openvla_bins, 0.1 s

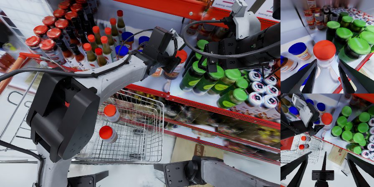R 216 -86 366, -13 2 99, 99 -10 13, 98. L 144 -152 566, 63 -23 74, 65 68 -34, 54. Camera 583, 6 -46 -88

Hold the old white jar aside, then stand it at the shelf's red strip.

128 128 128 128 128 128 255 128 128 128 128 128 128 141
